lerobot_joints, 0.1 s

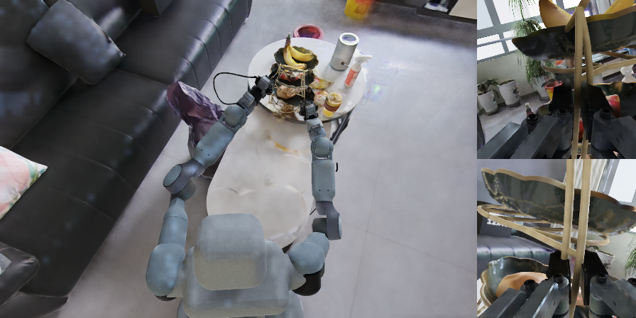R joints -25 61 24 67 13 6 -17, 806 -358 243, 95 20 24, 11 -94 32, 8. L joints -15 -91 30 -45 -43 1 6, 818 -233 367, 71 -69 14, -65 -71 -27, 7. Camera -83 -26 1213, 48 -1 -87, -5 -100 -2
{"right_j1.pos": -24.8, "right_j2.pos": 61.1, "right_j3.pos": 24.0, "right_j4.pos": 67.2, "right_j5.pos": 13.2, "right_j6.pos": 5.8, "right_j7.pos": -17.1, "right_grip.pos": 8, "left_j1.pos": -15.0, "left_j2.pos": -90.9, "left_j3.pos": 29.9, "left_j4.pos": -44.6, "left_j5.pos": -43.0, "left_j6.pos": 1.3, "left_j7.pos": 5.5, "left_grip.pos": 7}

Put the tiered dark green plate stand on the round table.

{"right_j1.pos": -22.7, "right_j2.pos": 61.8, "right_j3.pos": 23.4, "right_j4.pos": 62.8, "right_j5.pos": 13.0, "right_j6.pos": 8.4, "right_j7.pos": -17.9, "right_grip.pos": 0, "left_j1.pos": -18.0, "left_j2.pos": -91.6, "left_j3.pos": 37.5, "left_j4.pos": -39.5, "left_j5.pos": -49.0, "left_j6.pos": -3.1, "left_j7.pos": 5.2, "left_grip.pos": 0}
